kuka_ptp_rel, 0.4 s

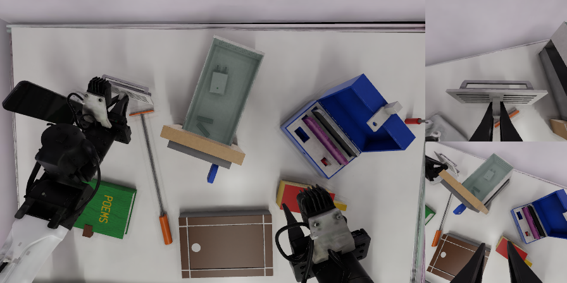R joints 37 109 109 -56 8 13, 401 -124 243, 51 22 -83, 38 -93 -1, 36. L joints -16 130 91 2 -1 0, 589 228 86, 77 -22 -60, -29 -96 -2, 10. Camera 537 8 599, -8 2 -100, 0 -100 -2

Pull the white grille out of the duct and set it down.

R: PTP_REL {A1 0.10, A2 0.07, A3 0.17, A4 -0.05, A5 0.06, A6 0.06}
R: GRIP(36.3)
L: PTP_REL {A1 -0.39, A2 12.55, A3 17.06, A4 -5.85, A5 -0.39, A6 -0.28}
L: GRIP(0.0)
